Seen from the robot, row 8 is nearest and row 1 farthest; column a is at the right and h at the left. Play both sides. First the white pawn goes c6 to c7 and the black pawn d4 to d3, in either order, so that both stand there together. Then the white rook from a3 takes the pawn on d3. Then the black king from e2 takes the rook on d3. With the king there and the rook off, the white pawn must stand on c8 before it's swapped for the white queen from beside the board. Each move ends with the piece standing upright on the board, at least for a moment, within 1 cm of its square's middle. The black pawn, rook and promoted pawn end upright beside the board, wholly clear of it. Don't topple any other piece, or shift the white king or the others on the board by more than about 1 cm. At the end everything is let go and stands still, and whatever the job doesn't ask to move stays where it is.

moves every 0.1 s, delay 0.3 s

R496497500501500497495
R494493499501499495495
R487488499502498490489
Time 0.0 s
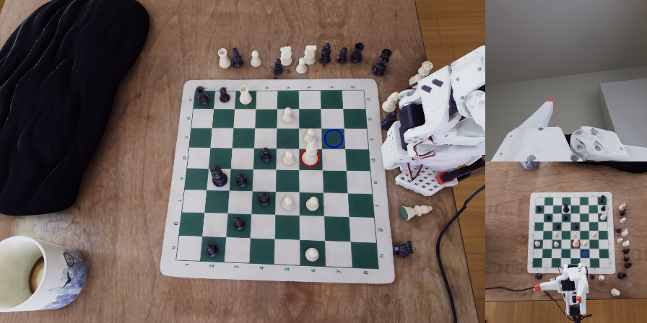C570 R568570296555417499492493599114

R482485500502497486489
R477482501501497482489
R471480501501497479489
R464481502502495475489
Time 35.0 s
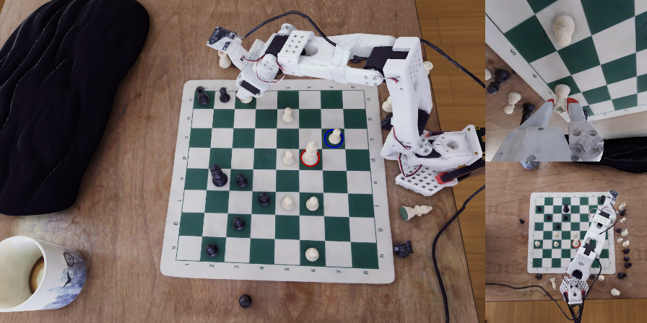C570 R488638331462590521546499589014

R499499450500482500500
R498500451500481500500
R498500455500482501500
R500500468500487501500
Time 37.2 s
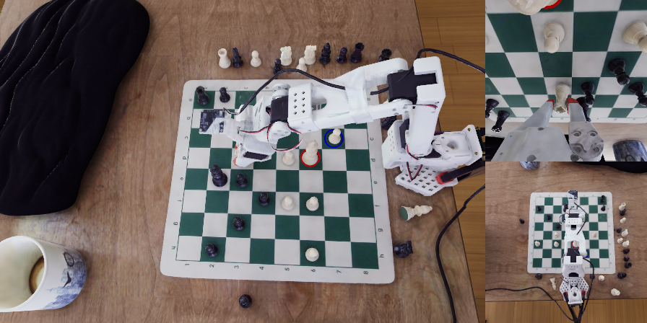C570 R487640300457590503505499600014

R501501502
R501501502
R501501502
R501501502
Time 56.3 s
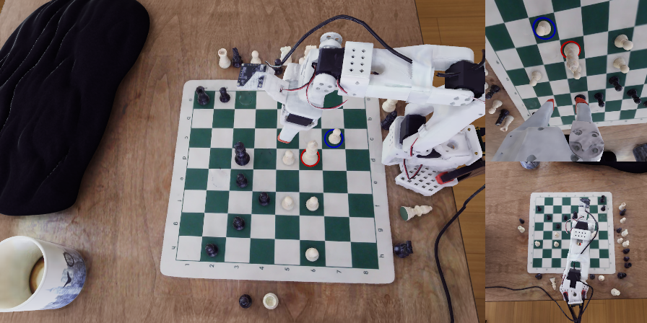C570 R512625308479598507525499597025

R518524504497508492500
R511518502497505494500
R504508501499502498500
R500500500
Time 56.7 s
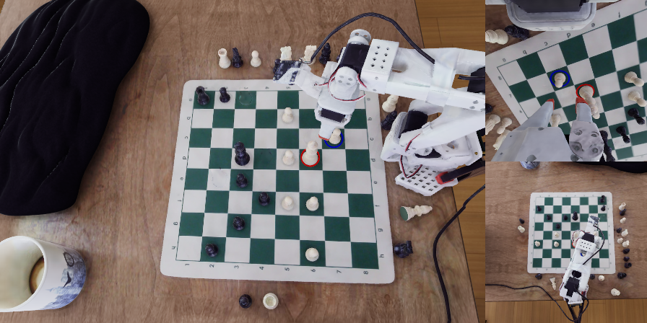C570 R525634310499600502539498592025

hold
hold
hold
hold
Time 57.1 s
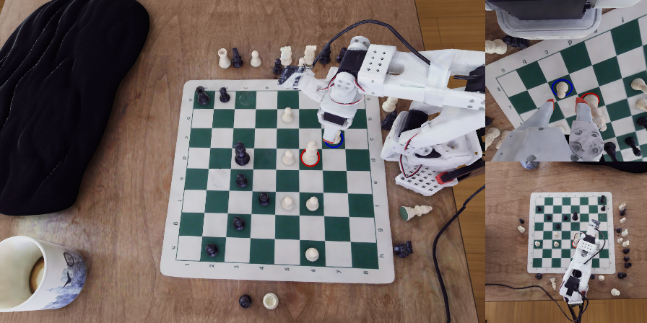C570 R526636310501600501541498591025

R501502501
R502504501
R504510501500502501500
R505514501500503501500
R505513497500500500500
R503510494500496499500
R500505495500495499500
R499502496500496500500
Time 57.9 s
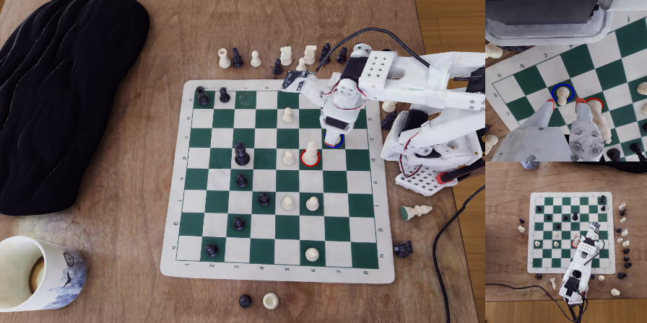C570 R527641310500600502542498591025

R499501497
R500501499500499500500
hold
hold
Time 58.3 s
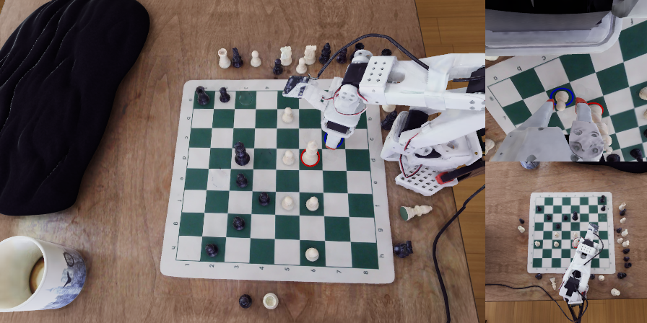C570 R527641309500600502541498591025

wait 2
R500500499500499500495
R501500499500500500495
R500500499500500500489
R500500499500499500489
R500500499500499500491
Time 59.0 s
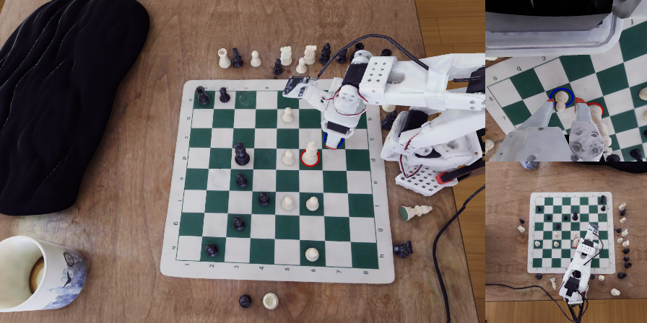C570 R527642309500600502541498591022

R500500499500499500493
R500500499500499500494
R500500499500499500495
R500500499500500500495
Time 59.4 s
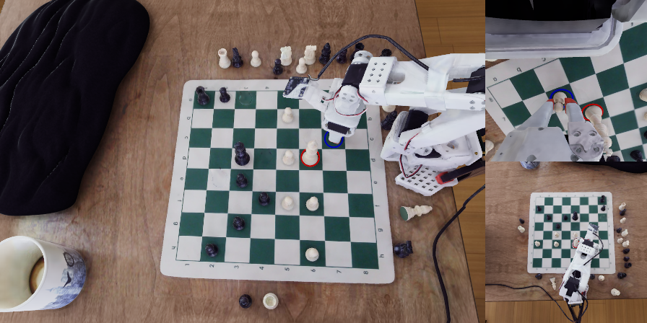C570 R528642309500600502541498591011

R500500499500500500495
R501495501500501500505
R503490503500503501500
R513492500500506501500
R523496497499509499500
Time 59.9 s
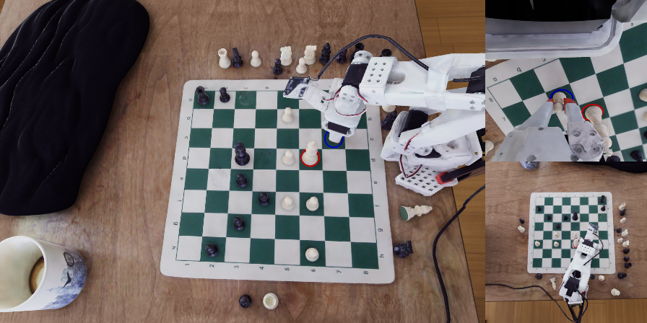C570 R528641309500600502541498591010

R524500498498510497500
R519501499499510498500
R509500500500505499500
R500499501500501501500
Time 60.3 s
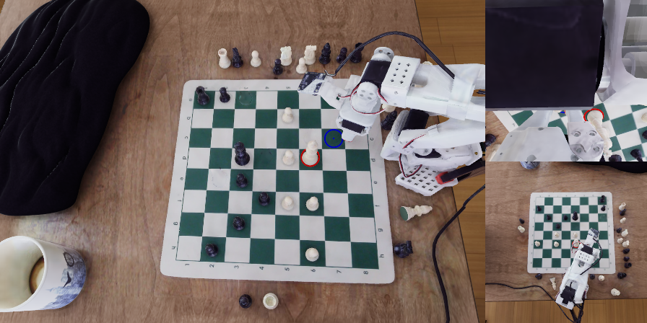C570 R534639308500600502547498588010

hold
hold
hold
hold
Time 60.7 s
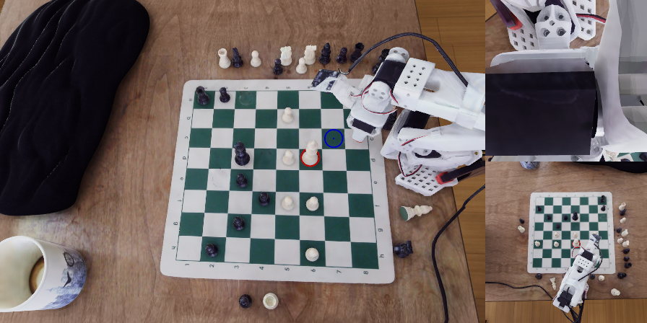C570 R536639308501600501551498586010

R500503501
R500506501
R500507501
R501507500
R501505500
R501504500
R501502500
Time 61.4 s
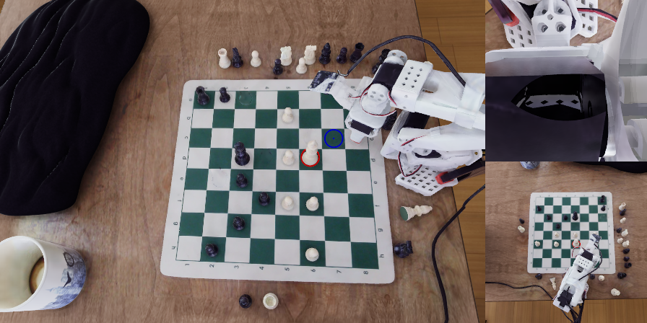C570 R536641309499600502551498586010

R501501499
hold
hold
hold
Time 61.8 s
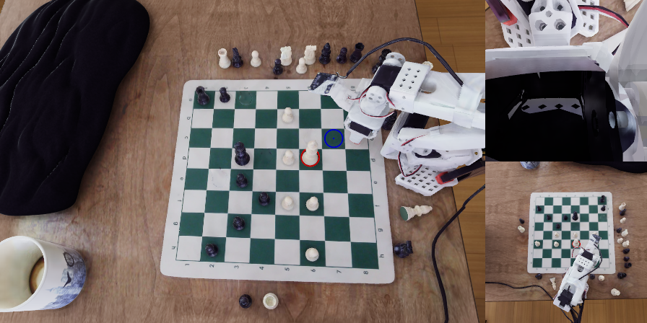C570 R536642309500600502551498586010

hold
R501500501500502500514
R502500503500504500509
R502500503500504500505
R502500502
R501500500
hold
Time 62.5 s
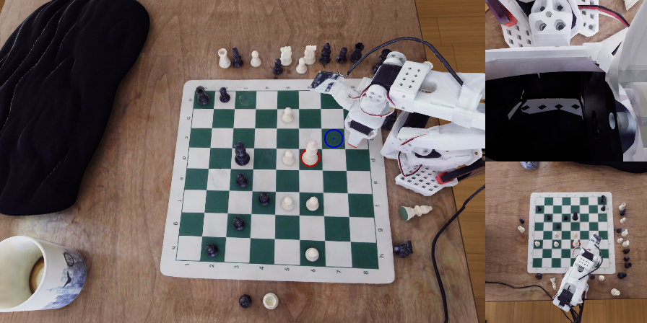C570 R536642309500600502553498585019

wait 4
R499500500500500500495
R500500500500500500495
R500500500500500500491
R500500500500500500492
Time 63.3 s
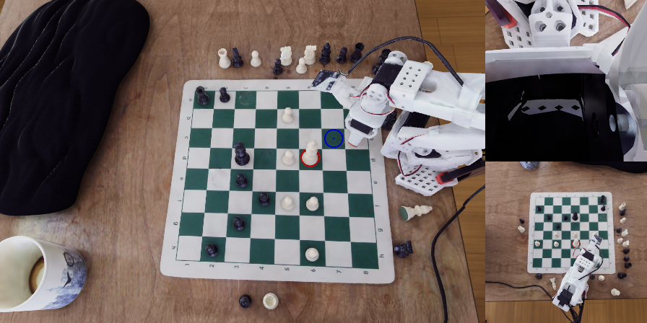C570 R536642309500600502554498584018

R500500500500500500494
R500500500500500500495
R500500500500500500495
R500500500500500500495
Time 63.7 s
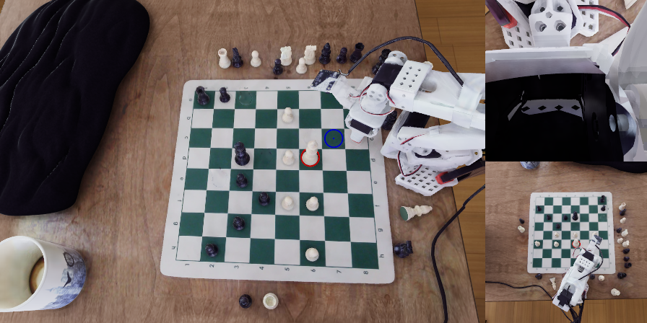C570 R536642309500600502554498584010

R499493502500504500505
R498487504500508501500
R498476512501521501500
R498466519500532501500
R500468525503542504500
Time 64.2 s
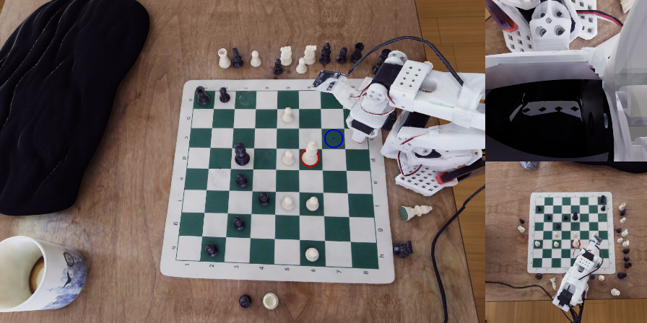C570 R537640309502600501557498582010

R504472529506549507500
R511483528502552504500
R515493526498552500500
R520497521497552500500
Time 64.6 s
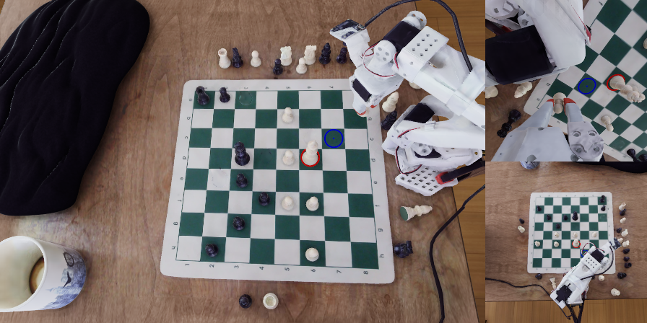C570 R537628319497600505594501535010

R524498519498552500500
R527499513500552501500
R528499508503552502500
R528500501503550501500
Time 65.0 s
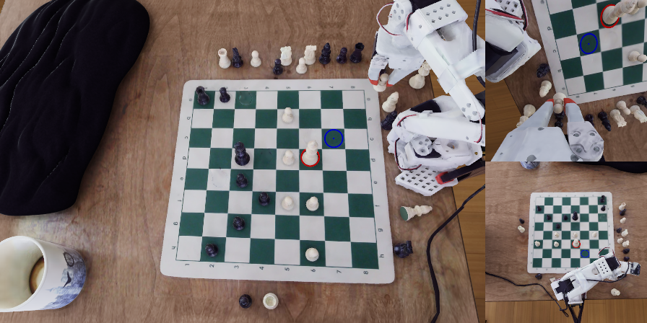C570 R545626328501600502590500457010

R527500495502547501500
R520509494497535501500
R513517495493524501500
R506525498495513501500
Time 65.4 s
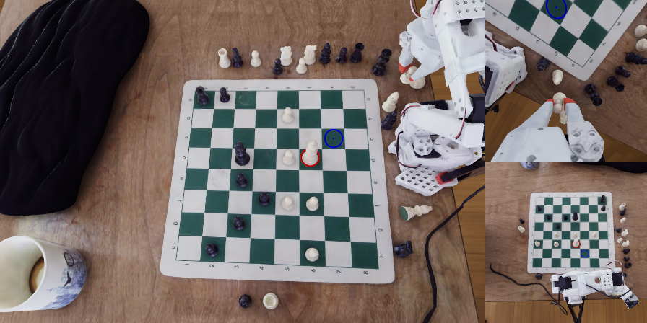C570 R557626330501600507537506407010

R502531499499505500500
R501526497498501500500
R500518497
R500508500500500500500
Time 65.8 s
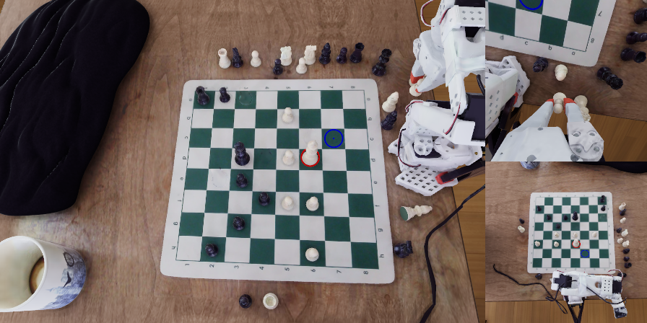C570 R560635329501600501517501401010

R500500501
R500498502
hold
hold
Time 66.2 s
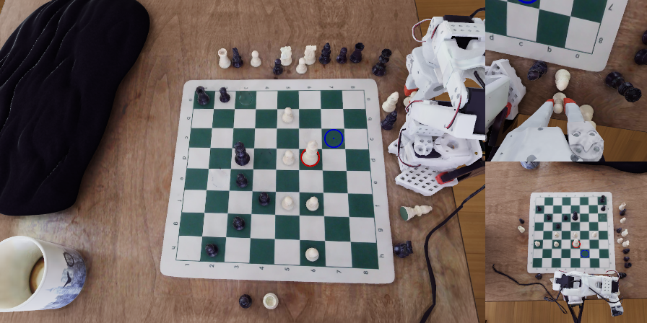C570 R560640328501600499517499401010

hold
R500503500500499500500
R500506499
R500506500
R500507499
R500505500
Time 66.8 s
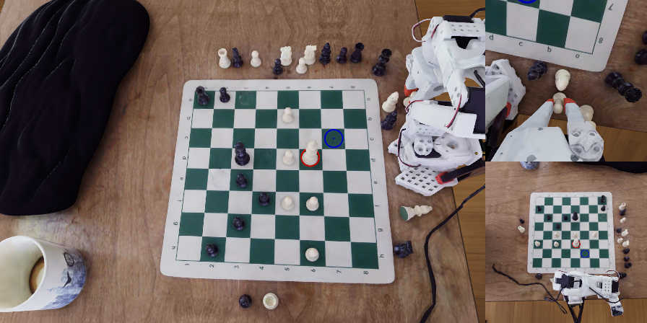C570 R560640329501600500517500401010

R500504499
R500502499
R500500500
hold
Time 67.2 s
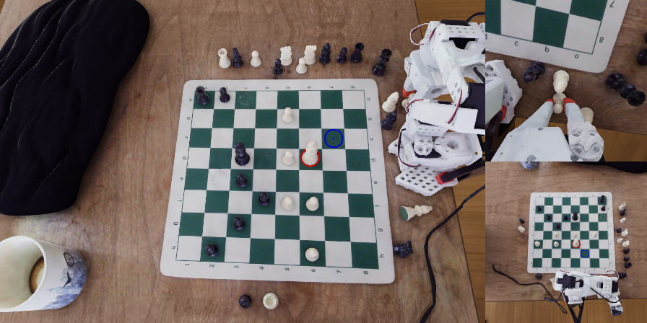C570 R560642329501600500517500401010

hold
hold
hold
R500500497500500500520
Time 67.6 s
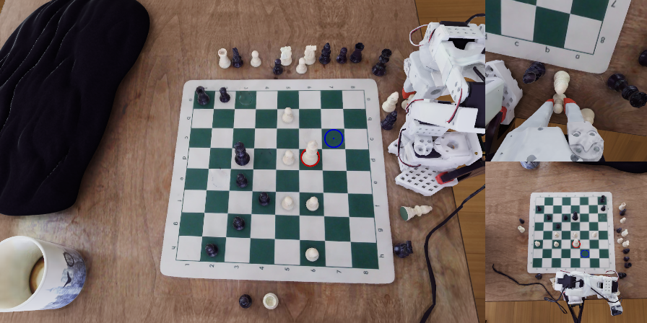C570 R560643329501600499517499401010

R501500495499502500520
R502500496499502500514
R501500496
R501491499501500500500
R501483502502498500500
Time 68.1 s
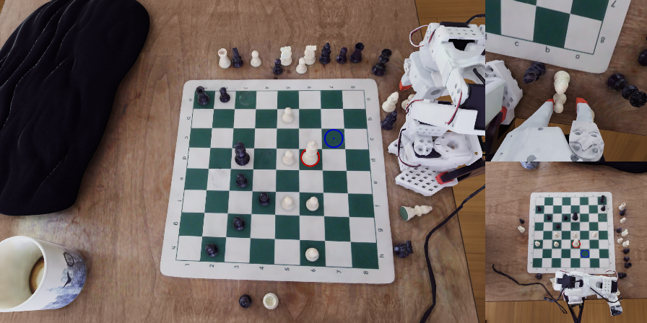C570 R561642328501600500516500401028

R503477507502491500500
R505473510501485500500
R505479509500486500500
R505486506499488500500
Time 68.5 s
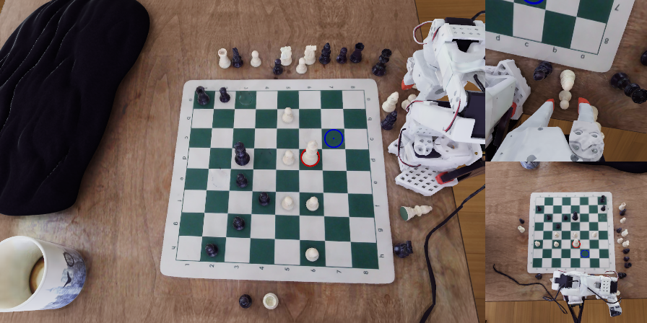C570 R561637328501600498522498403029

R503492504501494500500
R500497503502500499500
hold
hold
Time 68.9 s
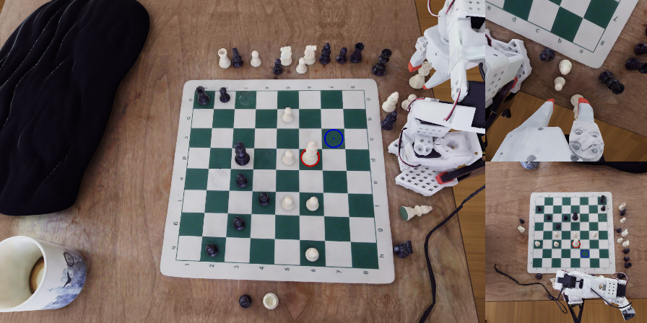C570 R562631331501600498538498408029

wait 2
R498503506501497500500
R495506511501494500500
R502512515501499500500
R508517517501505500500
R513515513501508500500
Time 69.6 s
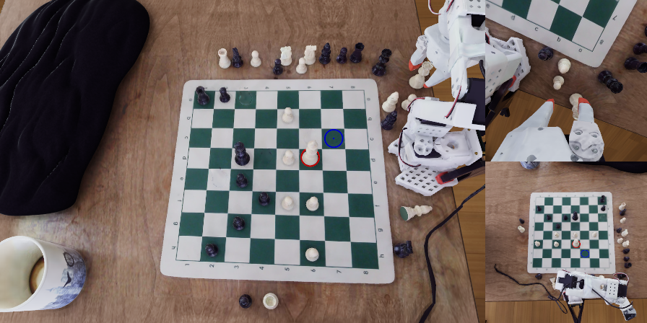C570 R562632332501600498539497408029

R515512510501509500500
R507507507501503500500
R497502506501497500500
R498500504500498500500
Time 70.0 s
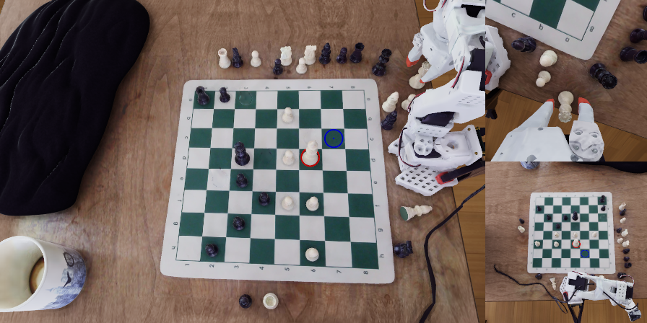C570 R565639338501600499533498406029

R502499501500500500500
hold
hold
hold
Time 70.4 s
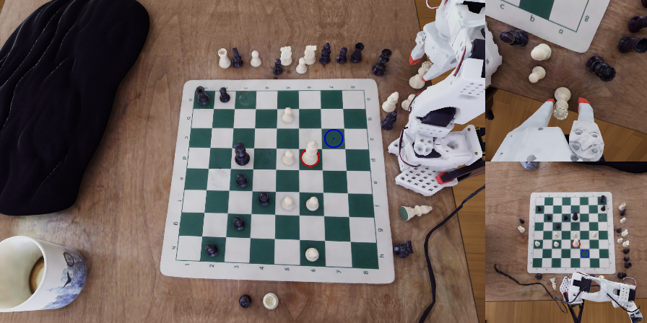C570 R566639339501600499533499406029

hold
R499500500500500500495
R500500500500500500495
R500500500500500500489
R500500500500500500489
R500500500500500500489
R500500500501500500491
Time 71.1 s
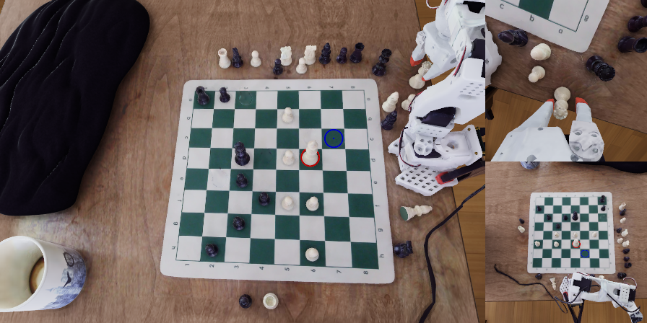C570 R566639339501600499533499406022

R500500500500500500492
R499501499499499500495
R499501500500499500495
R497495500500496500505
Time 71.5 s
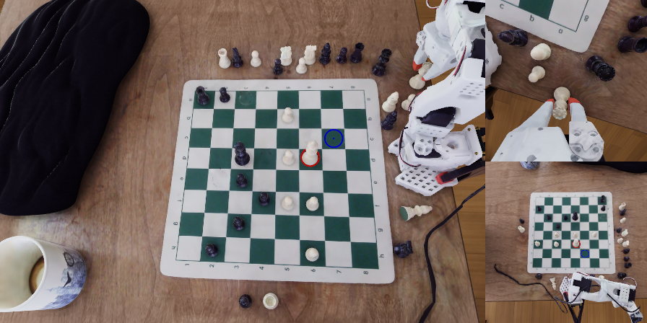C570 R566639339501600499533499406016

R494490499499492500500
R483487502500479500500
R471487503500466500500
R463493496499456500500
